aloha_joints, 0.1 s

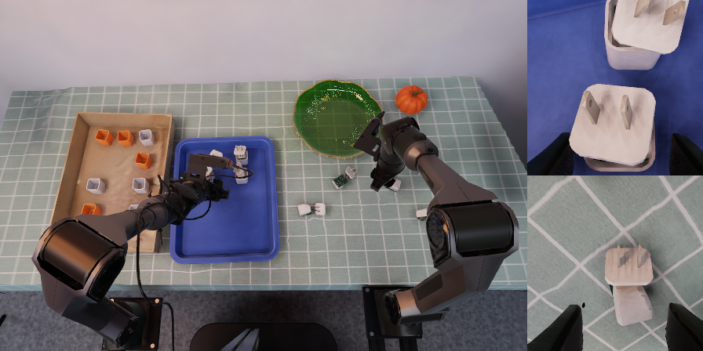R joints 3 102 -59 -15 53 -38, 308 -322 69, -1 -22 -98, 77 -62 13, 41. L joints -32 103 -39 -80 -8 62, 323 133 25, 51 -12 -85, -25 -97 -1, 51. Camera -3 -2 900, 36 -1 -93, -4 -100 0
[-0.554, 1.794, -0.682, -1.390, -0.137, 1.088, 0.52, 0.045, 1.772, -1.028, -0.265, 0.927, -0.667, 0.41]

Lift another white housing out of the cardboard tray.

[-0.554, 1.794, -0.681, -1.389, -0.137, 1.087, 0.53, 0.045, 1.772, -1.028, -0.265, 0.927, -0.667, 0.43]
